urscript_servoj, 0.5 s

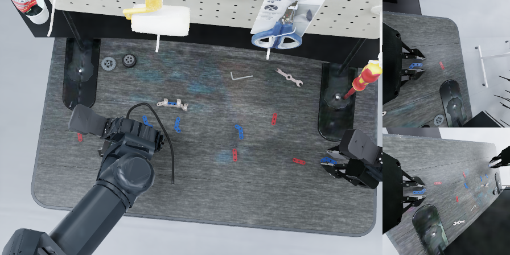R joints -53 -35 98 -37 -46 -9 44, 514 -271 18, 21 54 -82, 93 -36 0, 25. L joints -37 8 -54 -45 109 -24 76, 509 222 17, 9 40 -91, 98 -20 0, 26. Camera 258 17 1245, 24 2 -97, 9 -100 0
servoj([-0.9177, -0.6064, 1.7115, -0.6450, -0.8064, -0.1557, 0.7673]) # right
rq_move(195) # right
servoj([-0.6536, 0.1427, -0.9366, -0.7910, 1.9105, -0.4247, 1.3209]) # left
rq_move(193) # left

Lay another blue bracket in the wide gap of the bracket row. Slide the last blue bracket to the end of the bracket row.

servoj([-0.9143, -0.5992, 1.7083, -0.6323, -0.8053, -0.1698, 0.7654]) # right
rq_move(247) # right
servoj([-0.6771, 0.1435, -0.9862, -0.7698, 1.9493, -0.4339, 1.3141]) # left
rq_move(243) # left
